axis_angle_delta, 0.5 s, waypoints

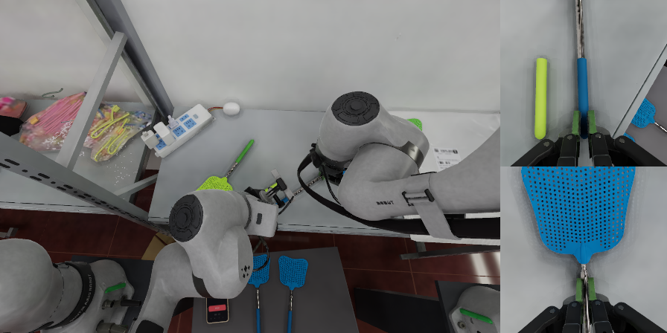R 343 -111 19, 9 -12 -99, -81 -58 0, 8. L 231 44 15, 29 -41 -86, -81 -58 0, 12. Camera 66 71 654, 42 6 -91, 7 -100 -3

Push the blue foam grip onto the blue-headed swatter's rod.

right position: -0.9 1.2 0.7; rotation: 0.70 0.71 0.00 0.8; gripper: 0.0
left position: -0.1 0.0 0.9; rotation: 0.64 0.75 -0.15 0.2; gripper: 0.0
